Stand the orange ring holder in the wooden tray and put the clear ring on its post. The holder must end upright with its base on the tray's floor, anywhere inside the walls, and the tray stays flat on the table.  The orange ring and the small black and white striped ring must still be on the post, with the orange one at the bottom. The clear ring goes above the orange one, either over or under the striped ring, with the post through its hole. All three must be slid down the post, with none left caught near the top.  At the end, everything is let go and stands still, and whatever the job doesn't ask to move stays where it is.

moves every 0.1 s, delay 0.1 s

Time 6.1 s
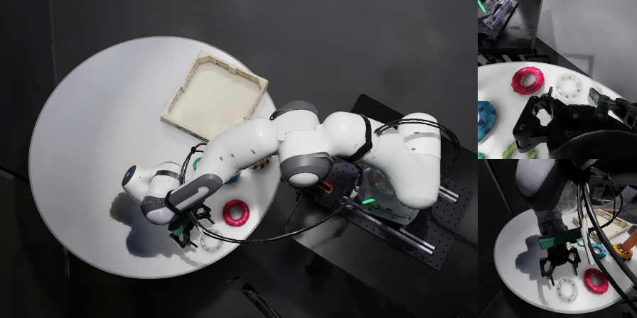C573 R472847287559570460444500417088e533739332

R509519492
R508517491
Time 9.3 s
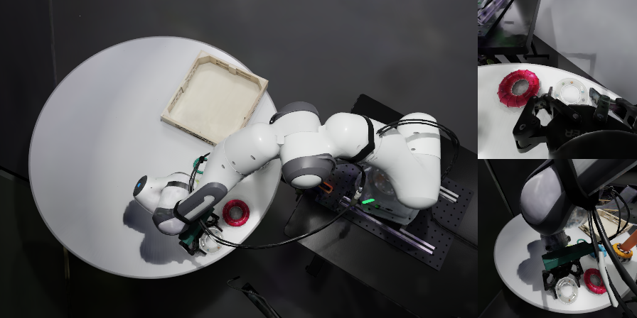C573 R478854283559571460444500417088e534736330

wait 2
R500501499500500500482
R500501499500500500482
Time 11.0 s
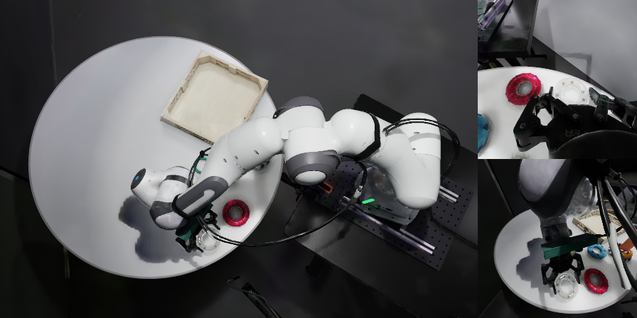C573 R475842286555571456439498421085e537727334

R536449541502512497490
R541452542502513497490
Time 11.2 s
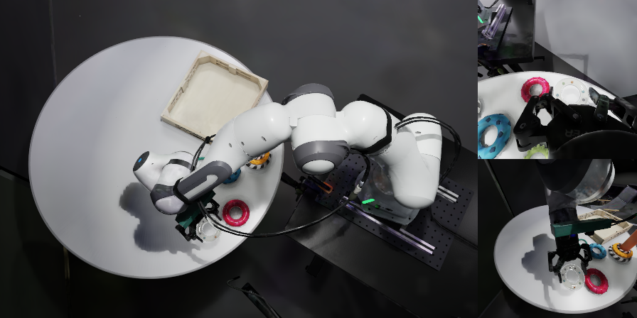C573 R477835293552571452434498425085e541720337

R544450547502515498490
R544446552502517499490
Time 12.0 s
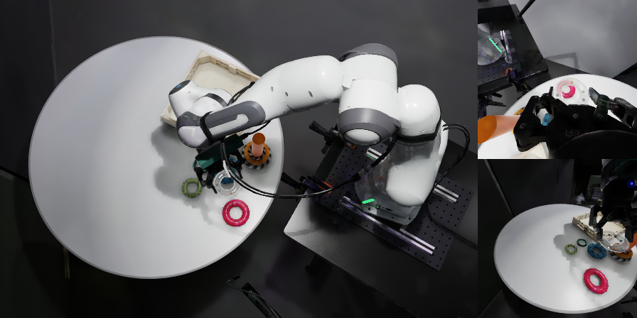C573 R493807327533570437412500453085e568693345

R544469541500514499490
R541476536500513499490
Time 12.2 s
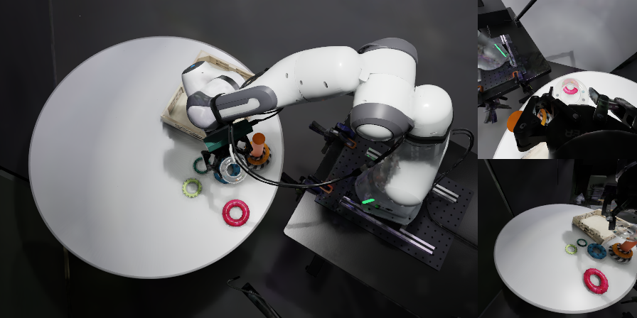C573 R496804333529571436409500458085e572691345

R539484534500512499490
R537489534500512499490
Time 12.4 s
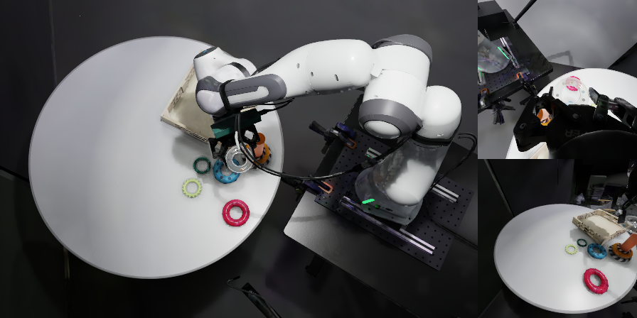C573 R500802340525571434407500464085e576689345

R535492531500511499490
R529493522499508499490
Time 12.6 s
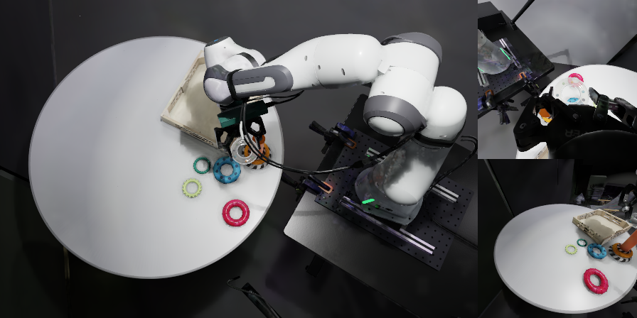C573 R504802348521571433404500471085e579687346

R526494517499507500490
R523494512499506500490
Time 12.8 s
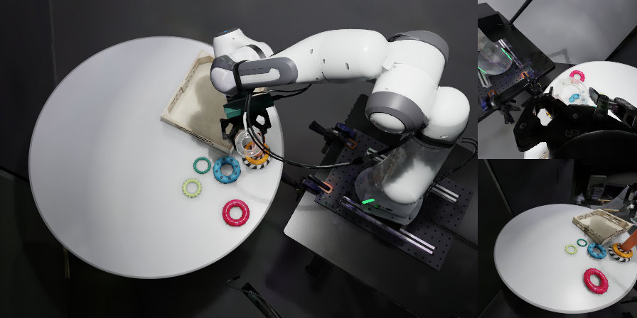C573 R506802351518571432403500474085e580687347

R522495510500505500490
R520495509500504500490
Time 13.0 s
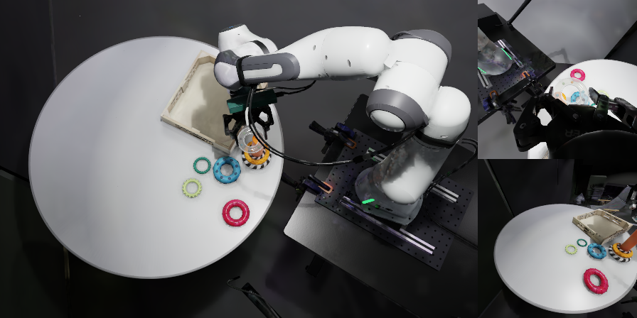C573 R507802353517570431403500476085e581687347

R519495507500504500490
R517495505500503500490
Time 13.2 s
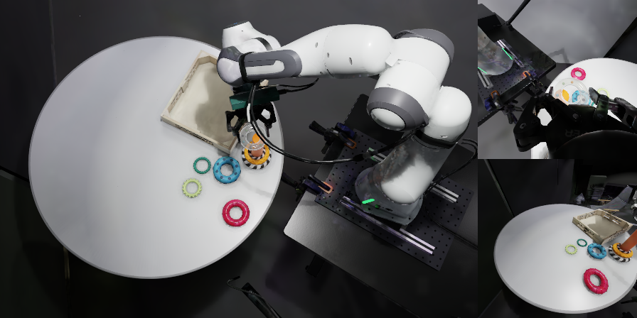C573 R509802355516570431403500478085e581687348

R516495504500503500490
R516495503
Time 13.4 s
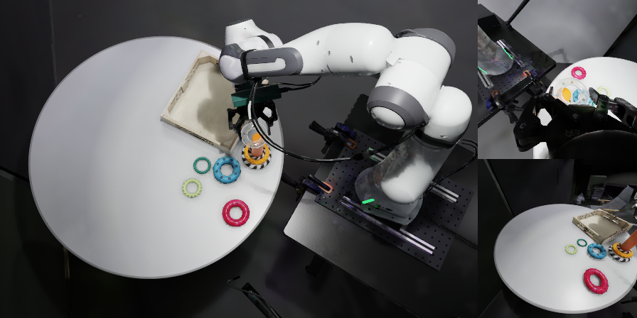C573 R509802357515570431402500479085e581687348

R516495503500503500490
R515495502
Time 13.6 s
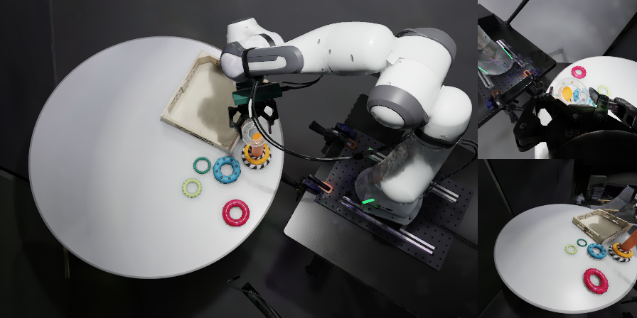C573 R510802358514570430402500480085e582687348

R514494500
R513494498
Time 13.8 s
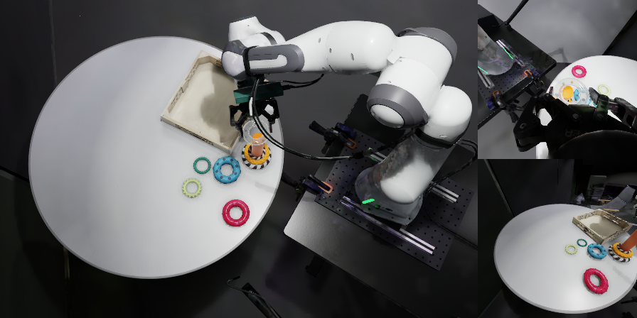C573 R510803359514570430402500481085e582687349

R512494496
R512494495
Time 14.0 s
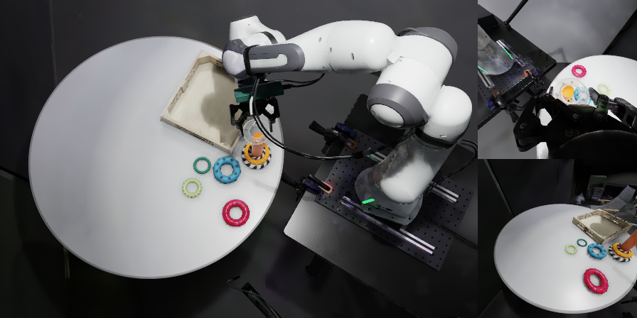C573 R511803359513570430402500481085e582687349

R512494495
R511494496
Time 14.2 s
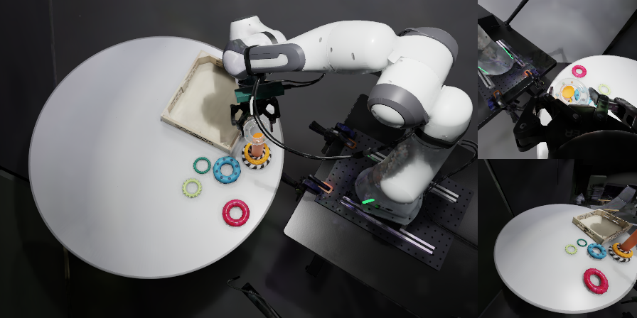C573 R512802359513570430402500481085e583686348

R508495497
R504497497
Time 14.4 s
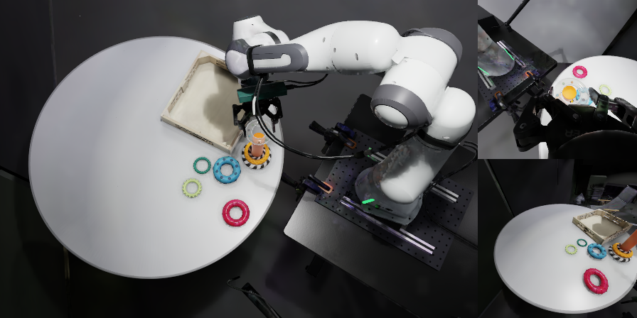C573 R513801358513570430402500482085e584685347

R501499498
hold
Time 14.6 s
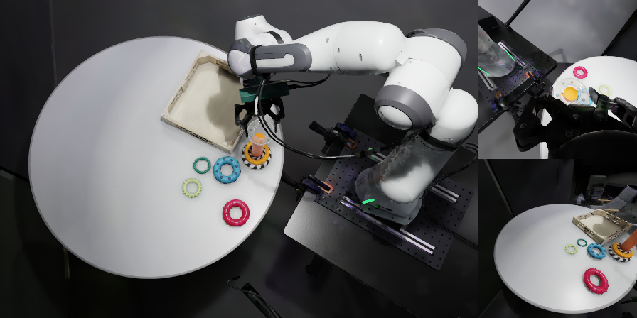C573 R514801358513570430402499482085e585685347

R498502500
R498502501
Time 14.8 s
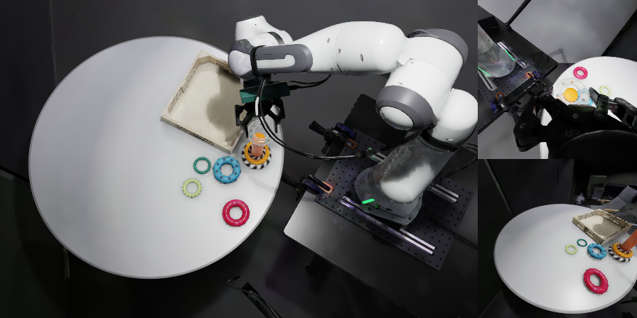C573 R514800357513570430402499481085e585685346

R498502502
R498502502
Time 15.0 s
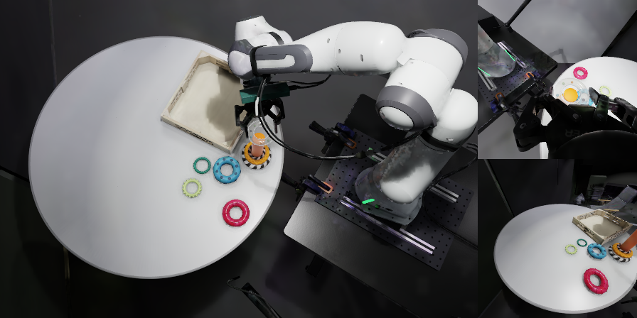C573 R514801357513570430402500482085e585685347

R498502502
R498502502
R498502502
R498502502
R496509498
R495515494
R494520494
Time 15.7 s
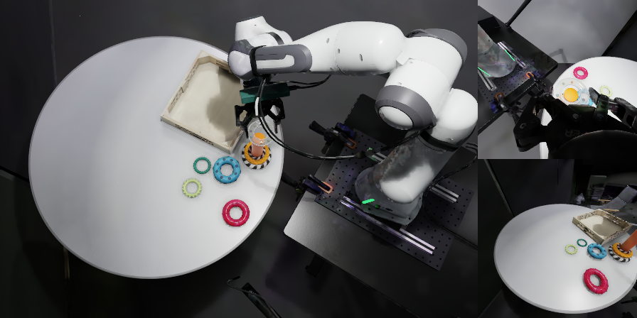C573 R514802357513570430402500481085e585685347

R495522495
R497523496
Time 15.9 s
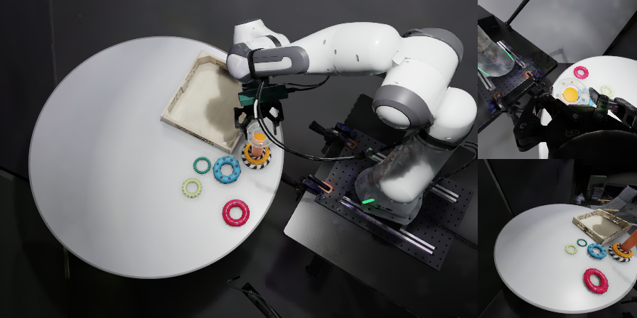C573 R513805356514570430402501481085e583686348

R498524497
R498532498
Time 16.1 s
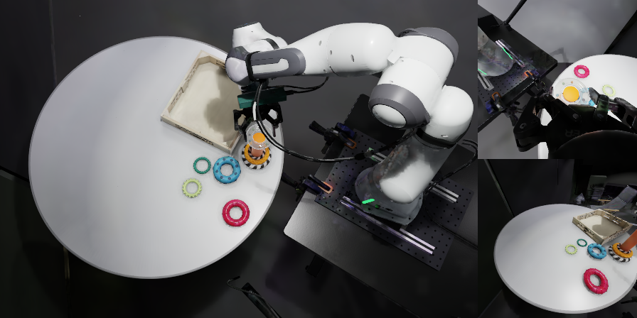C573 R513808356514570430402501481085e582687349

R498541497
R499534497
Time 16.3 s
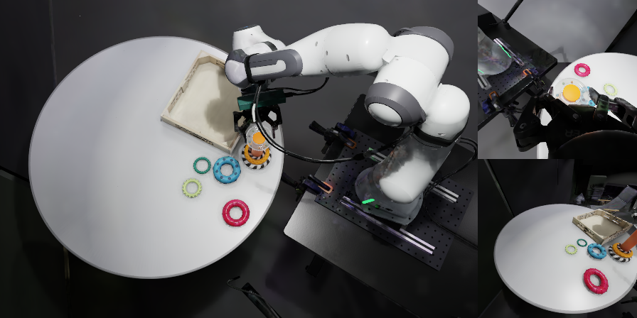C573 R513813357513570430402501482085e580688351

R499538497
R498540497
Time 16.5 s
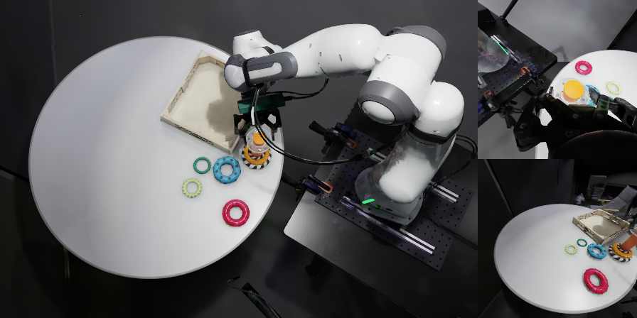C573 R513819356514570430402501482085e576690353

R498534498
R499534497
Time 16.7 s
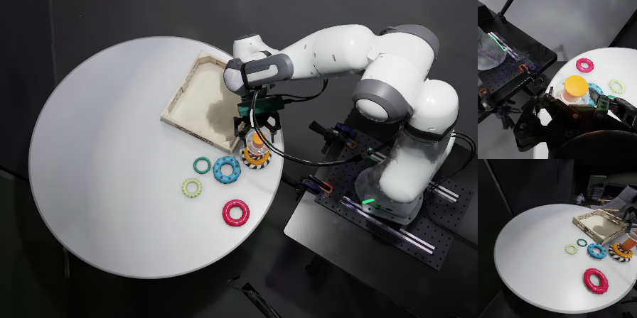C573 R513823356514570430402501482085e575692354

R498530498
R498527498
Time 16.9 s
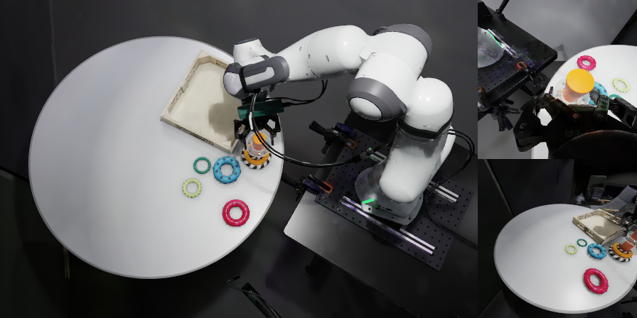C573 R513828356514570430402501482085e573694356

R497524499
R497518499
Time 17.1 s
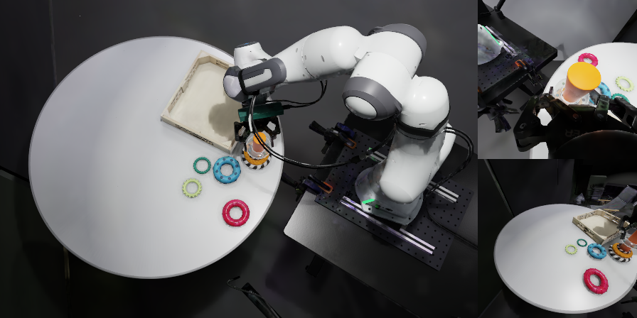C573 R514832356514570430402501482085e571695357

R496515499
R496513499
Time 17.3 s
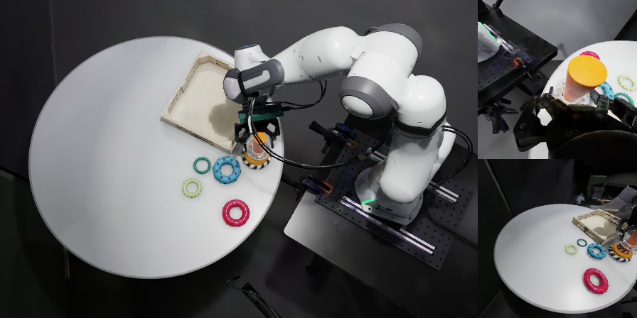C573 R514834356513570430402501482085e570696358

R496512499
R497512500
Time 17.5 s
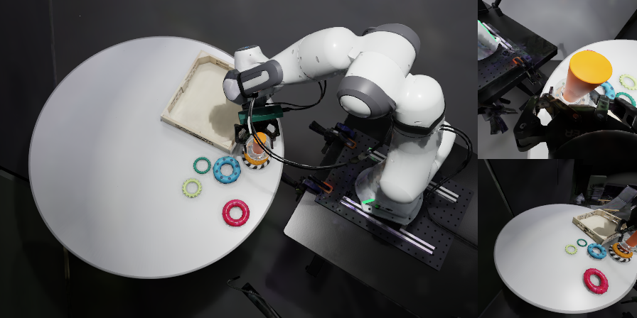C573 R514835356513570430402501482085e569697358

R497513500
R497512500
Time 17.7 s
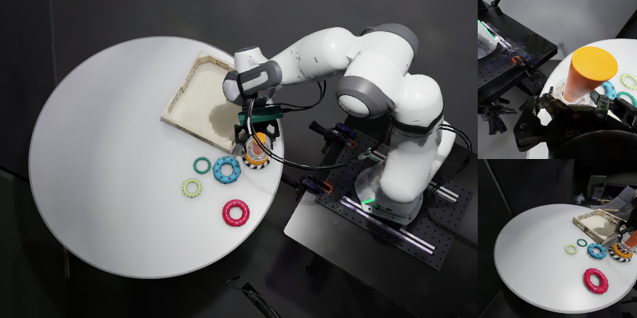C573 R514837356513570430402501482085e568698359

R497510500
R496507499
